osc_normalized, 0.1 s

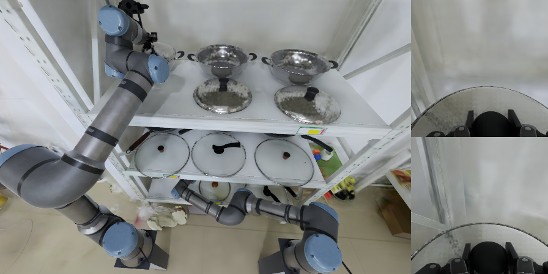R 705 356 130, 80 45 -40, 49 -87 0, 43. L 699 361 962, 89 6 -46, 7 -100 0, 42. Camera -121 45 1239, 66 4 -75, 6 -100 0

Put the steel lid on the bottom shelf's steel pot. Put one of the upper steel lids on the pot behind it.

[0.000, 0.001, 0.003, 0.000, 0.000, 0.000, 0.95, -0.014, -0.005, 0.001, 0.002, -0.001, -0.004, 0.96]
